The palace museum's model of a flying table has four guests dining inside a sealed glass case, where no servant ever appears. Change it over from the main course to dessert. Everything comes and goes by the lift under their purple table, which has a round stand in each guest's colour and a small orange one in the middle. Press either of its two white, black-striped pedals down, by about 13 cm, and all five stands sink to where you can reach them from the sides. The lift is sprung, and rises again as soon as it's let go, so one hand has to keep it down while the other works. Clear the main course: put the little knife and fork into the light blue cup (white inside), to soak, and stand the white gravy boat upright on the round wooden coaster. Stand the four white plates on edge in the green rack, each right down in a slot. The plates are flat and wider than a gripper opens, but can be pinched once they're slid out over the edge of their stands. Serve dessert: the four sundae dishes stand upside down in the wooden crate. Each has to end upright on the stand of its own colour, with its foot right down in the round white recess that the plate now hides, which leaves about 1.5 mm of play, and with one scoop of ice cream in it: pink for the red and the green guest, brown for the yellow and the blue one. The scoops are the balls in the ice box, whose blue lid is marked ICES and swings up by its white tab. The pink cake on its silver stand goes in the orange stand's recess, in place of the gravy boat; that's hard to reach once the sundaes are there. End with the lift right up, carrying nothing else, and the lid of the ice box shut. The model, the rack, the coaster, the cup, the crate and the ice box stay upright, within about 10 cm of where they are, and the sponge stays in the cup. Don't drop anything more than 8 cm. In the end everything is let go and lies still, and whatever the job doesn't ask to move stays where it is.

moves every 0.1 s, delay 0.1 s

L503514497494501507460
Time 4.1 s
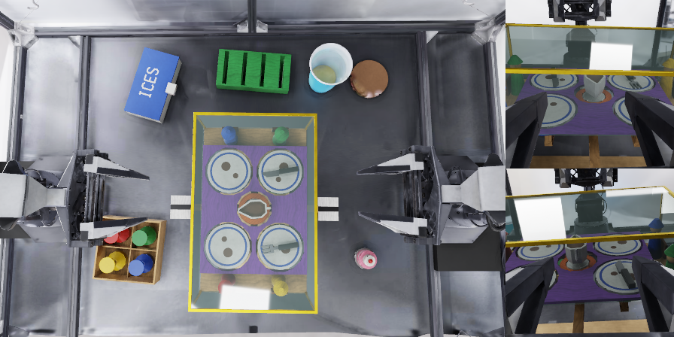C585 R541632251400495503502504600058 L460633251600496498498497400057

L507528495487502514460
L511549490479501526460
L514562488475500533475
L512556488479499529490
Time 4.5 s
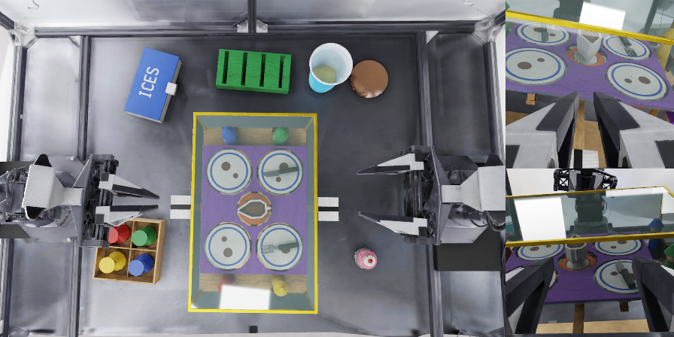C585 R541632251400495503502504600058 L462646248598518496500478403005

L510546490485498521500
R500510494500498500473 L507536495492498511500
R500521487500496500473 L505532497497499505500
R501536473503491499484 L502535500500500503500
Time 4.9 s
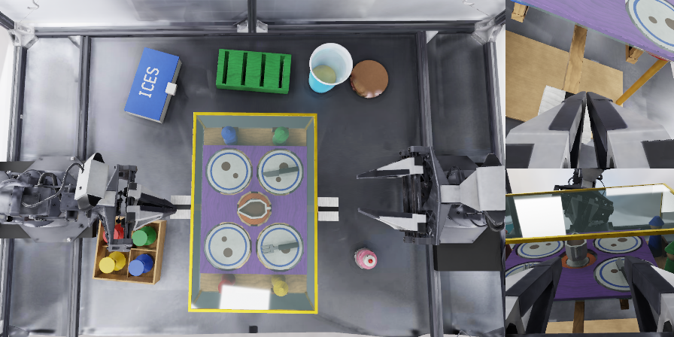C585 R541634251400495502502505600040 L464664245591541493510462408000

R502547463505487497500 L500540500501500503500
R503553457507485494500 L499547501502501504500
R504555456509485491500 L498556501502501507500
R500559463507490485500 L496560501502501508500
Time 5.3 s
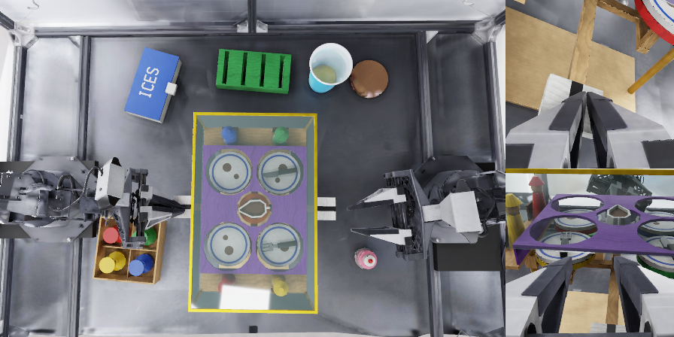C585 R541651238401501487487498599031 L466677245590543492511461408000

R496563471505494480500 L496561502502501509500
R489563487502503476500 L495551501501500508500
R484560500500510476500 L494540502501500506500
R473539502498509484500 L494524502501500504500
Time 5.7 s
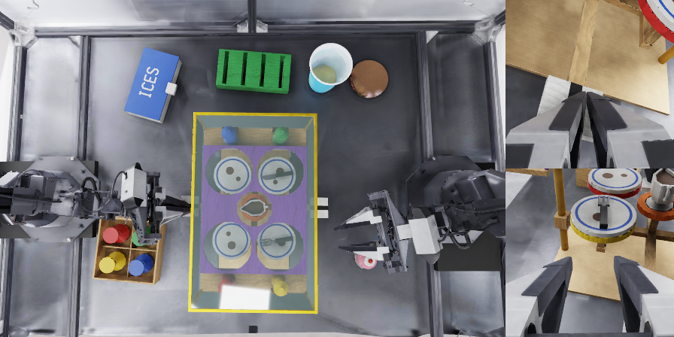C585 R540674230405528483482497598031 L466695245586550492513464408000

R465521499498506492500 L494512502
R465507499499504498500 L495506502
R469500497 L495504502
R481496497 L495503502
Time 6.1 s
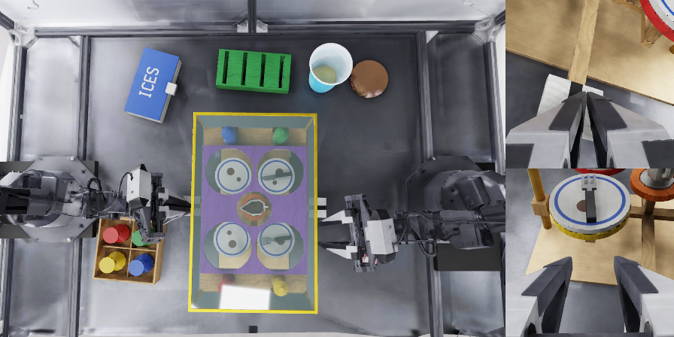C585 R530684231409540490489499599031 L466699245585552493514464408000

R490494498 L495503502
R495493499 L496502502
R496493499 L497501502
R496493499 L498500501
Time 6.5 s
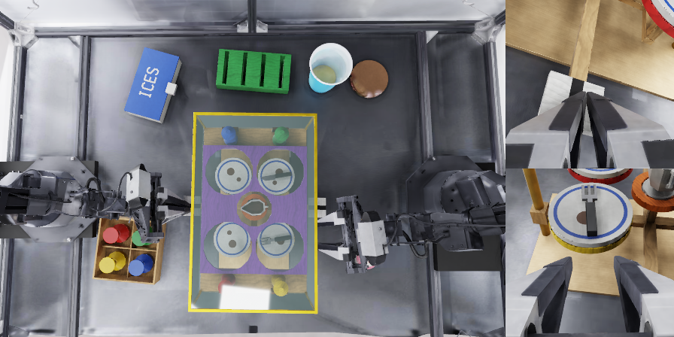C585 R528684230409540490489499599031 L465699245585553493514465408000

R496493499
R497494500
R498496500
R498497500
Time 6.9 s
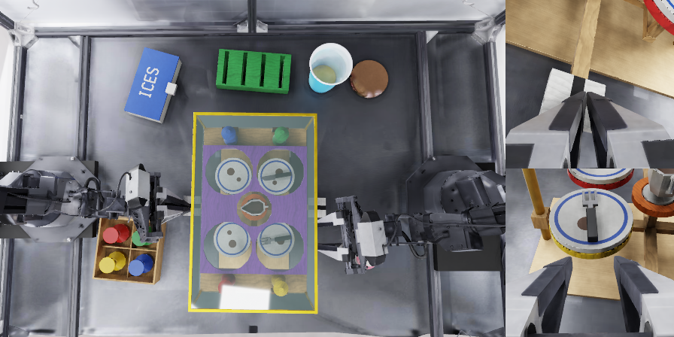C585 R527683230408539490489500599031 L465699245584553493514465407000

R499497499
R500498500
hold
hold
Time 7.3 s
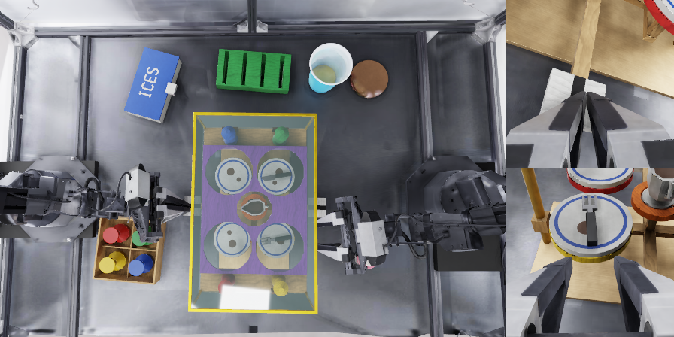C585 R526682230408538490489500599031 L465699245584553493514465407000

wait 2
R492500499
R483500498500499499500
R476501497
R474502497500498499500
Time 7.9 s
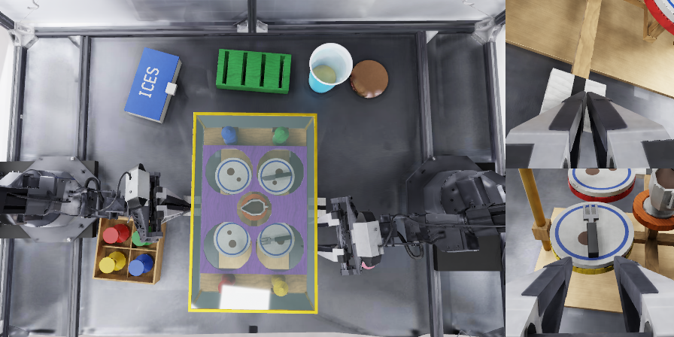C585 R523682230408538490489500599031 L465699245584553493514465407000

R478505496
R483507498
R487508498
R489507498
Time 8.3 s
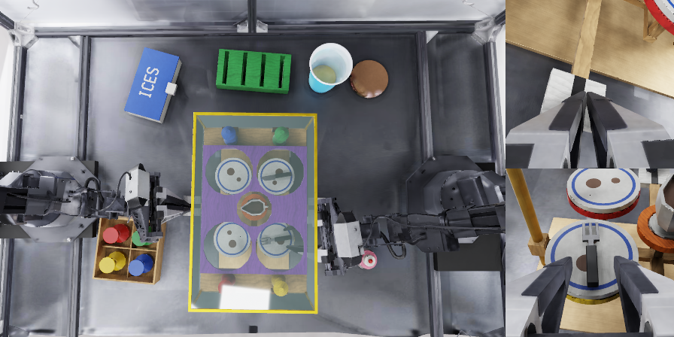C585 R516683229408538488488501599031 L465699245584553493514465407000

R493505498
R496503499
R498502500500500500470
R499500499500500501470
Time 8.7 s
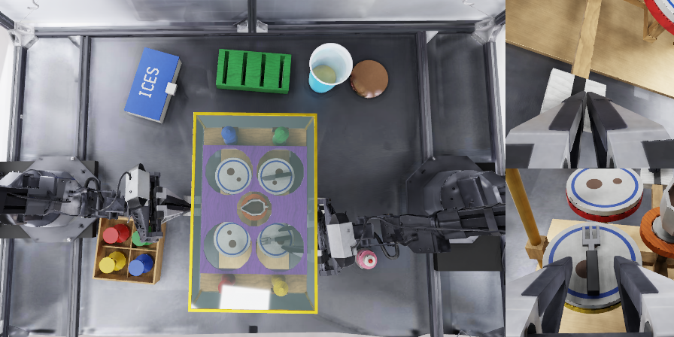C585 R514684228408538488487500599024 L465699245584553493514465407000

R499501500500500500484
R499501500500500500493
R500501500500500500493
R500501500500500500493
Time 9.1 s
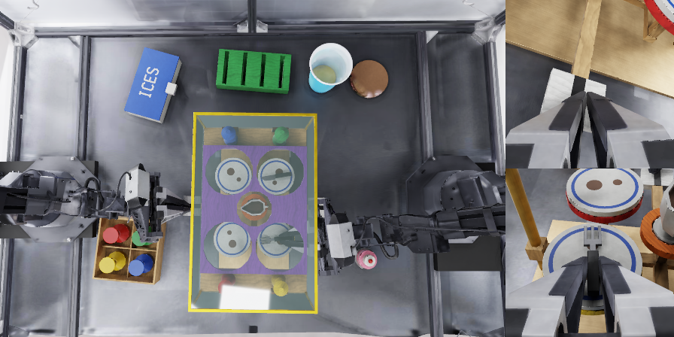C585 R514684228408538488487500599008 L465699245584553493514465407000

hold
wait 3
R507495501
R514491502
R536491505
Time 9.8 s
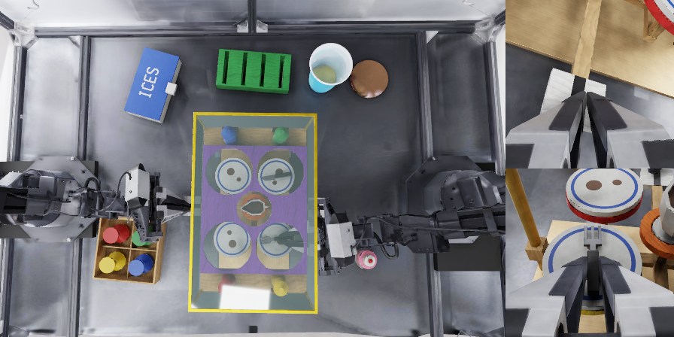C585 R514684229408538488488501599008 L465699245584553493514465407000

R554494507
R561496520498503497493
R559497533495506494493
R544498555494514488493
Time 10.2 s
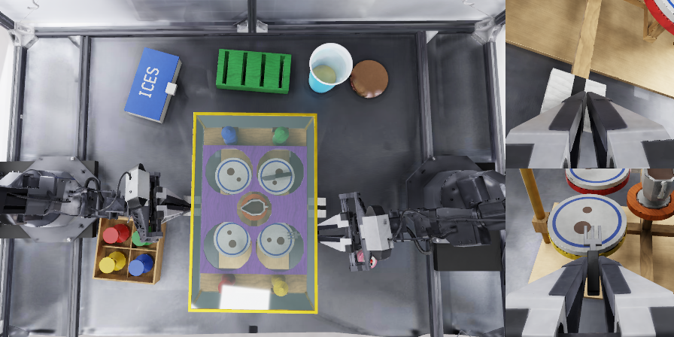C585 R530680233408538489490503599008 L465699245584553493514465407000

R530500570494521483493
R518499576494524478493
R510494576495524476493
R504485575494522475493
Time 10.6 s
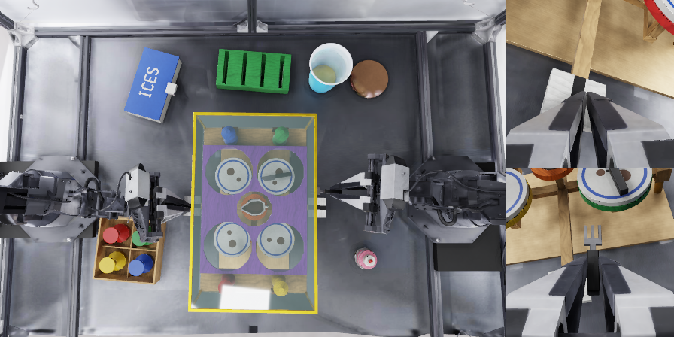C585 R540679257418556507516511598008 L465699245584553493514465407000

R503480574493521473493
R504479573490519473493
R504478573489517473493
R505481574487516473493
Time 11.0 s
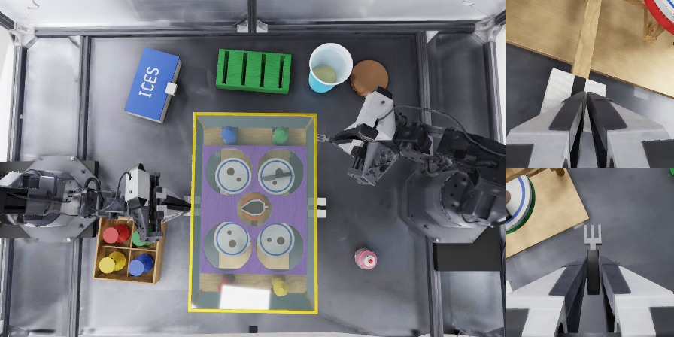C585 R542672283443580519545511589008 L465699245584553493514465407000

R505484574486515473493
R506491571486515473493
R507497568487515474493
R506501551491511479493
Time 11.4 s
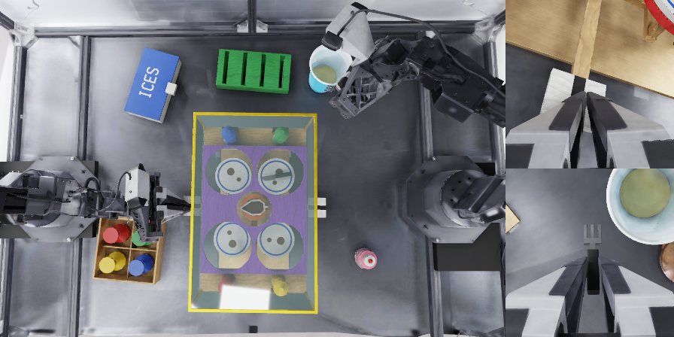C585 R544668309476597511564507576008 L465699245584553493514465407000

R504502537495508485493
R501500518498504492493
R500497506499501497493
R500495501
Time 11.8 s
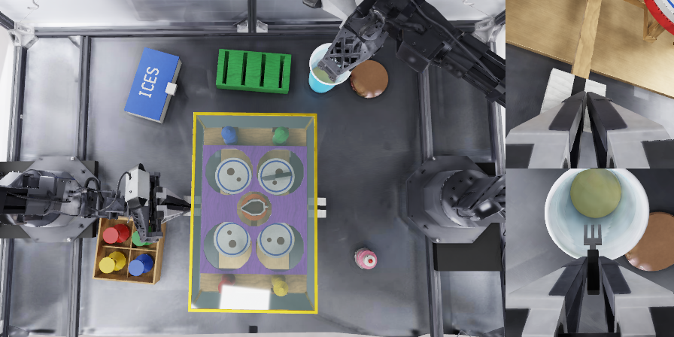C585 R546670321494600505572500570008 L465699245584553493514465407000

R500495500
R500495500
R500495499
R499495499
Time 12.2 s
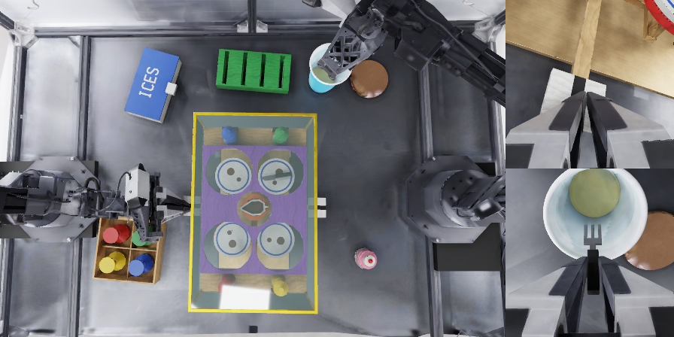C585 R546670321495600505572500569008 L465699245584553493514465407000

R499496500
R499497500
R500498499
R500498499
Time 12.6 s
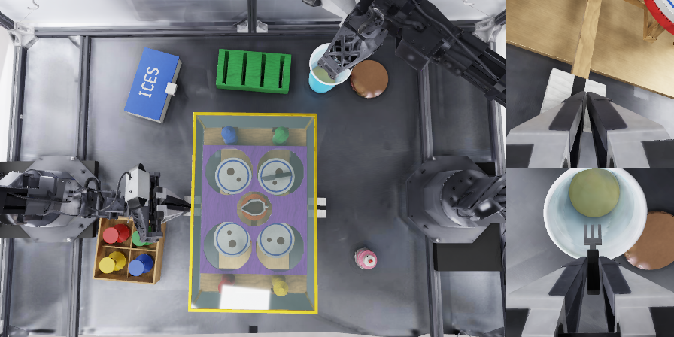C585 R546670321495600505572500570008 L465699245584553493514465407000

R500498499
R500498499
R500499499
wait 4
R499510503
R497519506
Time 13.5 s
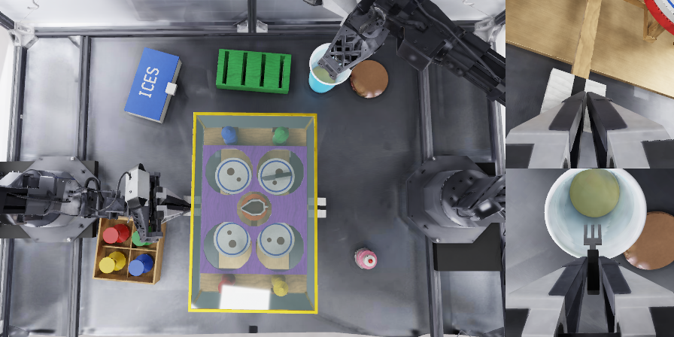C585 R545669321494600506572500570008 L465699245584553493514465407000

R498532506
R500543504
R502548502
R503549501
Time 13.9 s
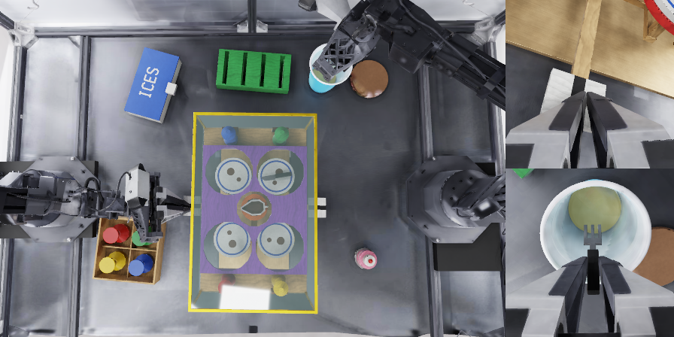C585 R544677323493599507571500570008 L465699245584553493514465407000

R503542500
R503535499
R504524499
R504516499
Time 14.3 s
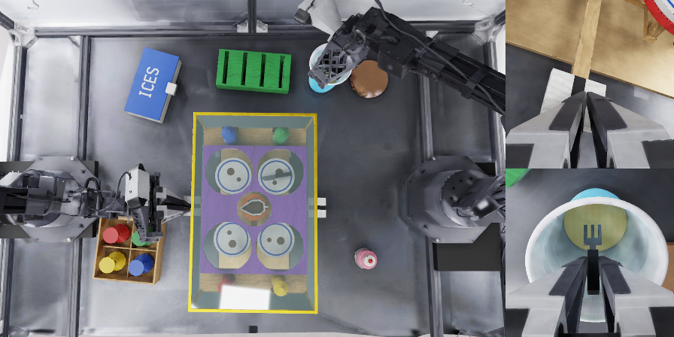C585 R543688323492599507571501570008 L465699245584553493514465407000

R504510499
R504509499
R504509499
R504509499
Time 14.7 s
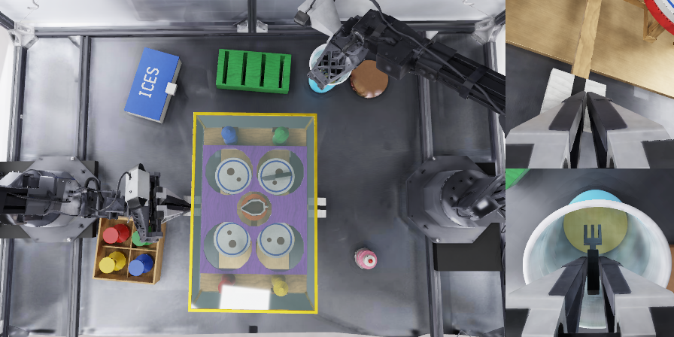C585 R543689323493599507571501570008 L465699245584553493514465407000

R504507499
R503504500
R501502500
hold
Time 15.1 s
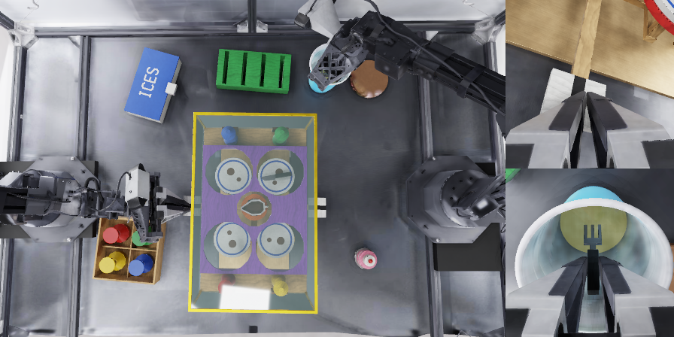C585 R544691323494600506572501570008 L465699245584553493514465407000

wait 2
R499500500500500500514
R499500500500500500513
R500500500500501500510
hold
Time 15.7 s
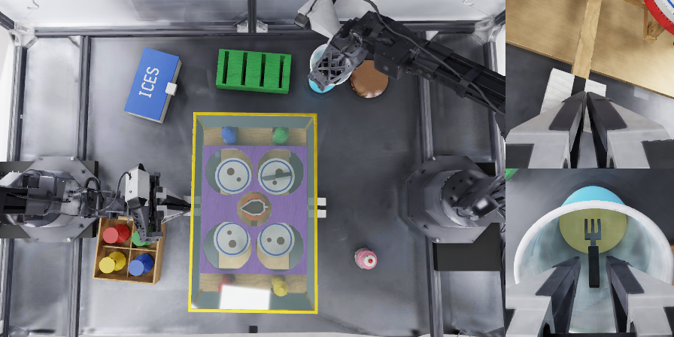C585 R545692323494600505572500570019 L465699245584553493514465407000

hold
hold
R500486500
R499473500
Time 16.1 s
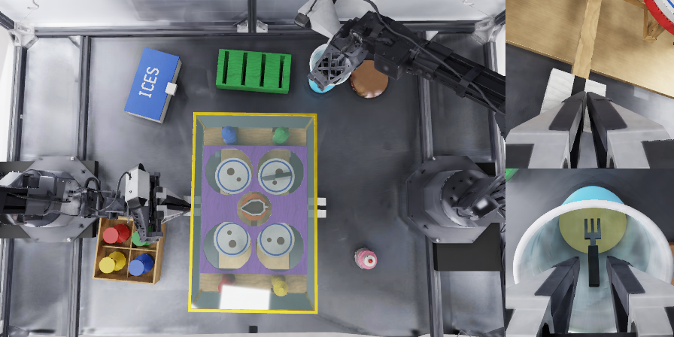C585 R545692323495600505572500569020 L465699245584553493514465407000

R496458491507497504511
R491446483514494508510
R488459466522489514506
R487478455526486518500
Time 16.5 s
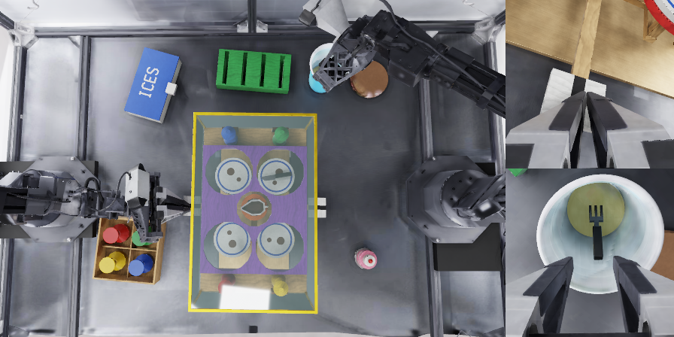C585 R544680319490598514570497571030 L465699245584553493514465407000

R488492451526482523500
R490498450525480526500
R491503448521477530500
R491506443518473531500
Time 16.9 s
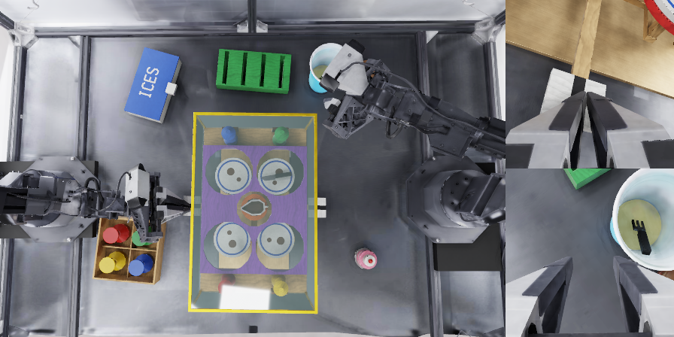C585 R540677303459583538556490582030 L465699245584553493514465407000

R492507436512468531500
R494508430507465530500
R496507429500462526500
R499507430496462522500
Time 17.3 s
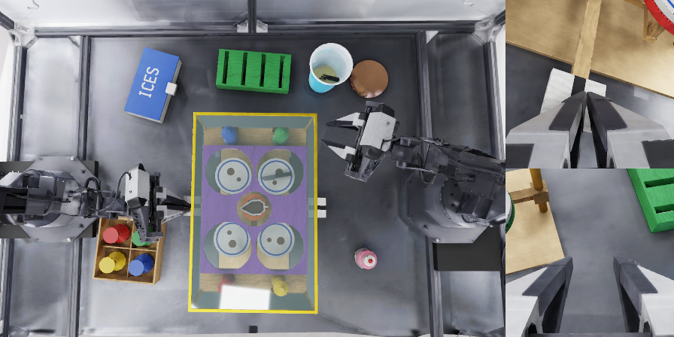C585 R537678282420554526526493596030 L465699245584553493514465407000

R489508448494471514500
R478508463494480508500
R474507479496490503500
R472504490498496502500
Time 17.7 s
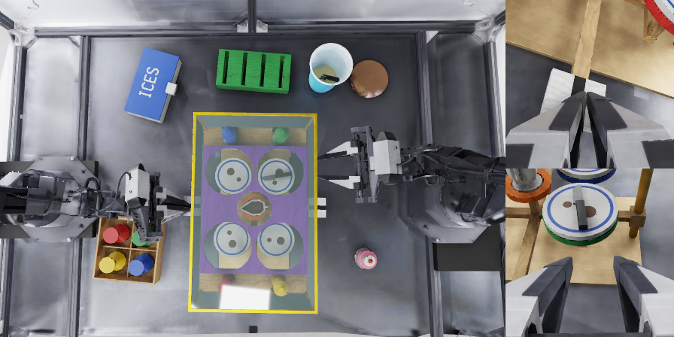C585 R532680265408539496495499600030 L465699245584553493514465407000

R481502497
R490501499
R496501501
R497501500
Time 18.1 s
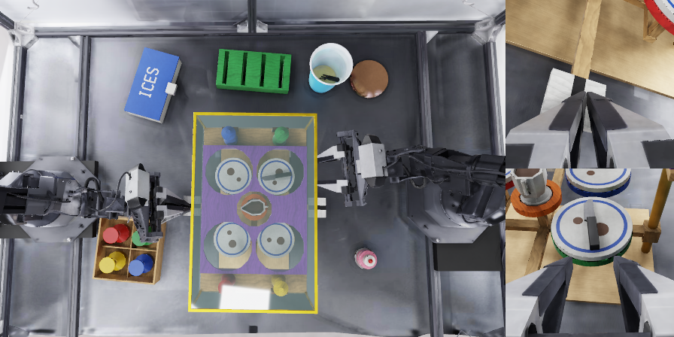C585 R527681263408538494493500600030 L465699245584553493514465407000

R497500500
R497500500
R498500500
hold
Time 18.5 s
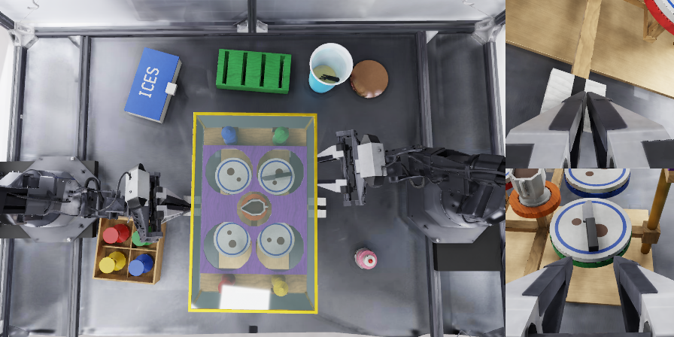C585 R527681264408538494493500600030 L465699245584553493514465407000

hold
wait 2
R489502499500499500500
R477503498500497500500
R474506497500497500500
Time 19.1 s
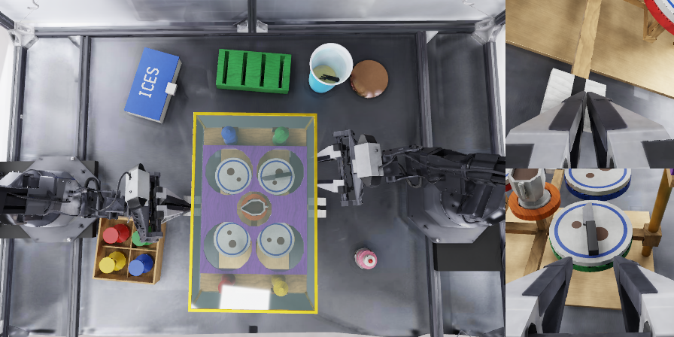C585 R524681263408538493492500600030 L465699245584553493514465407000

R476506498
R481507498
R485508498
R491505499
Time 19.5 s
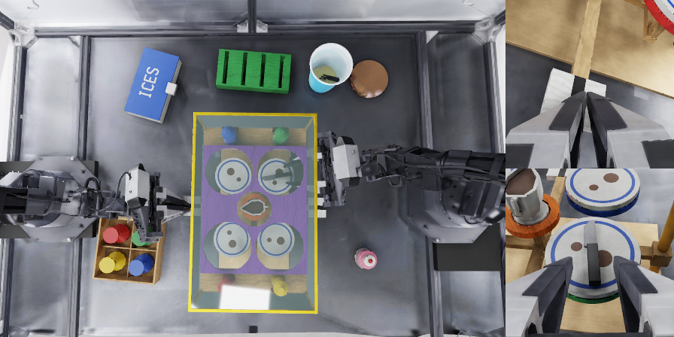C585 R516684262408538491490500599030 L465699245584553493514465407000

R496500500
R499498501500500500470
R500499500500499500470
R500499500500499500484
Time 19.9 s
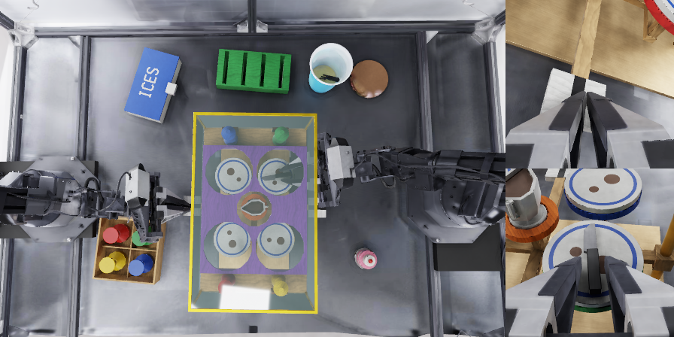C585 R515685262408538490490500599013 L465699245584553493514465407000

R500499502500500500493
R500499502500501500493
R501499502500501500493
hold
